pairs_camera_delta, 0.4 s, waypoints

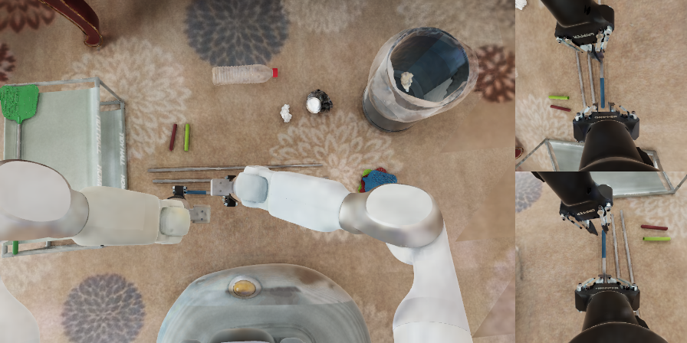R -117 69 1032, -38 12 92, 2 -99 13, 7. L -235 71 1006, -11 -14 98, -5 99 14, 26. Camera 1063, 1 -14 -99

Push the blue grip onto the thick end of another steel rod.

R: position x=+3 y=+4 z=+18 rotation rx=-0.2 ry=+0.5 rz=-0.1 grip=+14 | L: position x=-11 y=-6 z=-19 rotation rx=-5.8 ry=+7.1 rz=+0.8 grip=+1
